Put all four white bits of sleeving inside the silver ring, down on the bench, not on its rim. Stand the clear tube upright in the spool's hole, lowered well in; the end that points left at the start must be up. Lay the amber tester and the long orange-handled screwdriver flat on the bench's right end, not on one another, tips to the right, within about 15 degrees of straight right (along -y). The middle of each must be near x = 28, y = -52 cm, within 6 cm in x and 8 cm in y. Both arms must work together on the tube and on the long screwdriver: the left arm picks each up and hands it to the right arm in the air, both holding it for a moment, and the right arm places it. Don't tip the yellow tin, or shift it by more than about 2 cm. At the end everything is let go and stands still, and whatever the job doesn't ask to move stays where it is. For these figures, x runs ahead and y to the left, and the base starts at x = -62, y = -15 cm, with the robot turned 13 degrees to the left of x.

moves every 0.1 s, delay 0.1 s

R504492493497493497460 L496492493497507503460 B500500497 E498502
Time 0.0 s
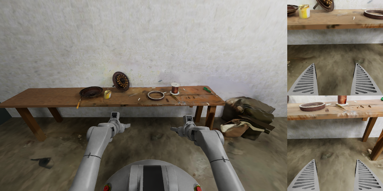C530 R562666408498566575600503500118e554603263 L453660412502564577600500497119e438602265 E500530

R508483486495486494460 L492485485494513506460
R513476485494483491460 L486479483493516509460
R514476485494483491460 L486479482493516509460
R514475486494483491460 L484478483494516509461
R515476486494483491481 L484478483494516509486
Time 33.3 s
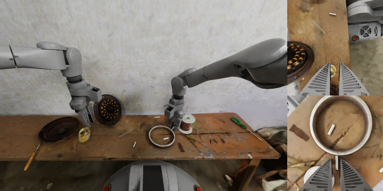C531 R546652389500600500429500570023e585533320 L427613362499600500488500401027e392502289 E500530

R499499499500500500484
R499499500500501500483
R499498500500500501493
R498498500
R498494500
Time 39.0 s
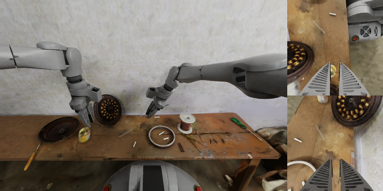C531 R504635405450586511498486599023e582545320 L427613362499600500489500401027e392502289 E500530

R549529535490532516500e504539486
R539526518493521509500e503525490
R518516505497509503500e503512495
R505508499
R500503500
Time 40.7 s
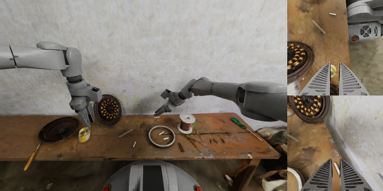C531 R519645418441577525538499593023e582560315 L427613362499600500489500401027e392502289 E500530

R498506500
R497505500500501501500
R497504500
R497505499
R498505500500501500500
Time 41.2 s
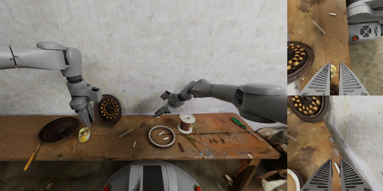C531 R518647418441577526539500592023e582561314 L427613362499600500489500401027e392502289 E500530

R497505500
R498503499
R498503500
R499504500
R498504500
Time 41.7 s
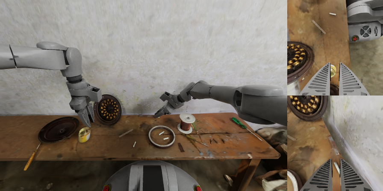C531 R518649418441577526540499592023e581562314 L427613362499600500489500401027e392502289 E500530

R499503499
R498502499
R499502499
R499502499
R499502498
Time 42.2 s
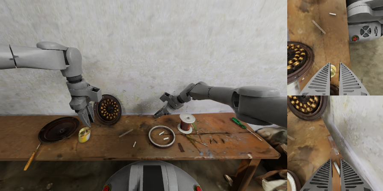C531 R518651419441576527541499591023e579563314 L427613362499600500489500401027e392502289 E500530

R499502498
R499502499
R499503499
R500500500
hold
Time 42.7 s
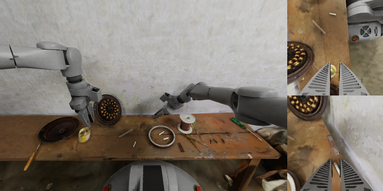C531 R518651419441576527540499591023e579563314 L427613362499600500488500401027e392502289 E500530

R500500499
R500500499
R500500500500500500483
R500500500499500500483
R501500500499500500494
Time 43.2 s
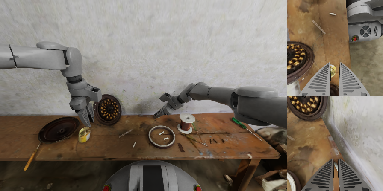C531 R517651419441576526540500591010e579563314 L427613362499600500489500401027e392502289 E500530

Re503499500
R500495500e509496500
R501489501
R501472501
R502459501
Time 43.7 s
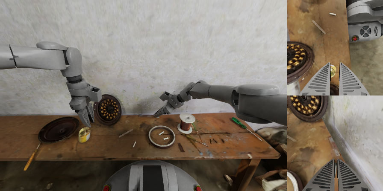C531 R517648418441576526540500592007e580561315 L427613362499600500489500401027e392502289 E500530

R503470502
R504488503
R501498501
hold
hold
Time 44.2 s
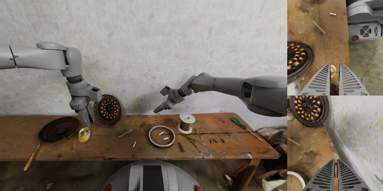C531 R517639418441576526540500592007e586556315 L427613362499600500489500401027e392502289 E500530

R501499501
hold
hold
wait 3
R500500500501500499500e503499500
R500498500502499498500e508496499
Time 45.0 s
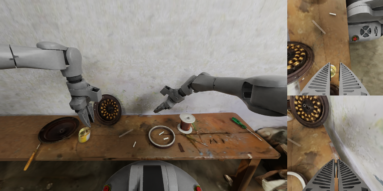C531 R518638418441576526540500591007e587555315 L427613362499600500489500401027e392502289 E500530

R500496498503498498500e512491499
R500494496505497497500e518487498
R500492492506496497500e523483496
R500493485505495497500e526480494
R502494479505496497500e528478492
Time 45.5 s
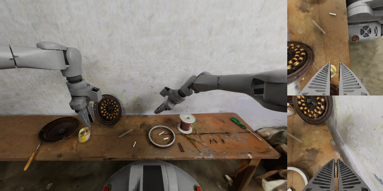C531 R518638415444578528536493593007e595550313 L427613362499600500489500401027e392502289 E500530

R502496473504497498500e531476488
R504499464e531476485
R503500458e531477483
R502500453499500502500e529478480
R500500449498501503500e527480479
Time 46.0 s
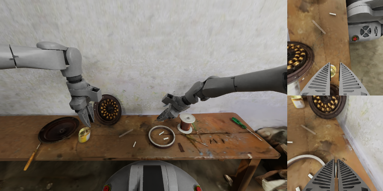C531 R521641396446579528533489594007e609539306 L427613362499600500489500401027e392502289 E500530

R498499450497502504500e525482478
R495496451497503505500e522485478
R494494456497504505500e519488480
R492493462497503504500e515491483
R492493472498502503500e510494487
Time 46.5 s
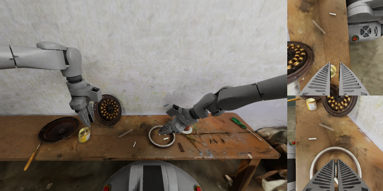C531 R521643371443578526538498592007e620532296 L427613362499600500489500401027e392502289 E500530

R495496482e506497492
R497498492e503498496
R498498498
hold
R498500499
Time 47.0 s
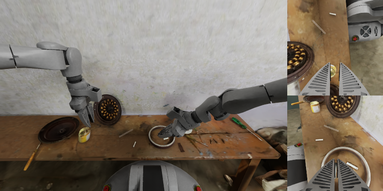C531 R519641366441577526540499592007e622531293 L427613362499600500489500401027e392502289 E500530

R498500498
R499500498
R499501499
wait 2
R500515500
R501529500
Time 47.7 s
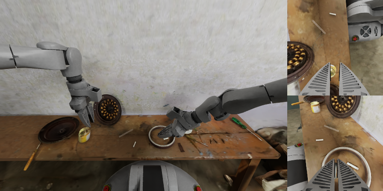C531 R519642365441577526540499592007e622531293 L427613362499600500489500401027e392502289 E500530

R501526498
R500516498
R499507499500500501518
R500503500500500501518
R500496501500500500512
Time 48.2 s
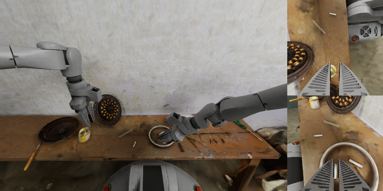C531 R519649365441576526540500592021e621534294 L427613362499600500489500401027e392502289 E500530

R501491501
R500476500
R500464500
R500455501500500500507
R501451502500500500507
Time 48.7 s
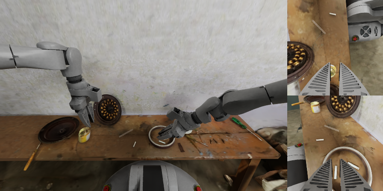C531 R519639365441577526540500592024e623530292 L427613362499600500489500401027e392502289 E500530

R501449502501500500505
R500448503
R499466503
R499485504
R499496501
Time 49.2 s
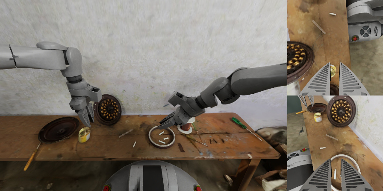C531 R520621365441577526540499591028e625522288 L427613362499600500489500401027e392502289 E500530

R499498500
R499498500
R498498500
R499498500
hold
hold
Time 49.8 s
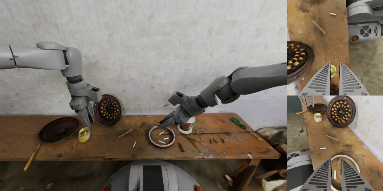C531 R520620365441576526540499592028e625522288 L427613362499600500489500401027e392502289 E500530

hold
hold
R513500507497501495540
R527499514494503490540
R525498516496503491540
R525498516496502490540
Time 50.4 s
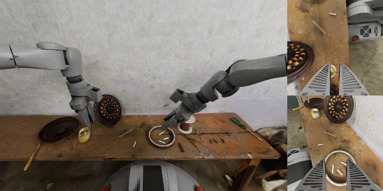C531 R526620368448582523542501591069e623518291 L427613362499600500489500401027e392502289 E500530

R530499516494503489540
R525499515496502491529
R525500515496502490514
R530501517494503488505
R524500515496503491500
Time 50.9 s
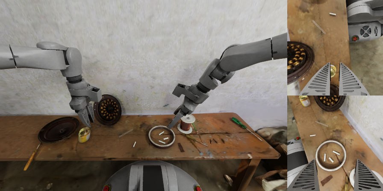C531 R539619374463591517546502589118e616511298 L427613362499600500489500401027e392502289 E500530

R524501515496502491500
R530502515494503489500
R526504514495502490500
R525506513495502490500
R528508512495503489500
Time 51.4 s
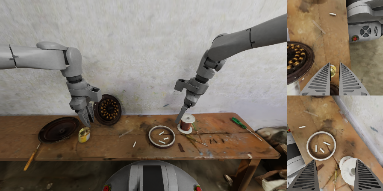C531 R551618381479597510550502586118e606507307 L427613362499600500489500401027e392502289 E500530

R528508512495503489500
R518507506497501494500
R515506505498501495500
R516506505497501495500
R516506506497501494500
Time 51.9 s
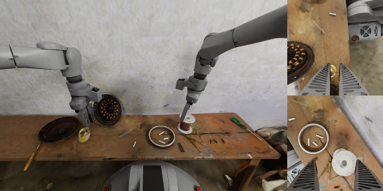C531 R560620385490599505553501585118e598507312 L427613362499600500489500401027e392502289 E500530

R514506505498501495500
R512506503498501496500
R511505502498501496500
R510505502499501497500
R509505502499500497500
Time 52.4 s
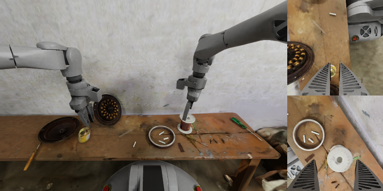C531 R564620388496600502555500584118e592509316 L427613362499600500489500401027e392502289 E500530

R510505502499500497500
R509504502499501497500
R508504501
R507504500
R506504500
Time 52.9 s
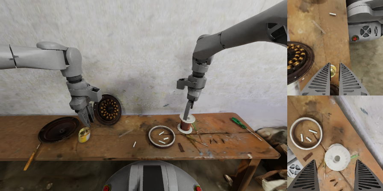C531 R566620389499600501555500583118e591510316 L427613362499600500489500401027e392502289 E500530

R505504500
R505504500
R503503500
R502502500
hold
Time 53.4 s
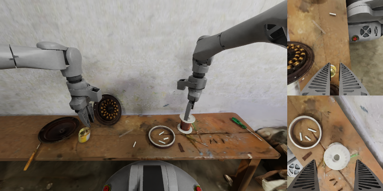C531 R567621388499600501556500583118e590510317 L427613362499600500489500401027e392502289 E500530

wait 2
R499510502
R497517504
R496519504
R495513503
R495510501
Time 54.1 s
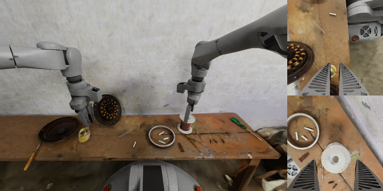C531 R568627389501600500556499583118e589514318 L427613362499600500489500401027e392502289 E500530

R495508501
R495508501
R494506501
R494505501
R494503501
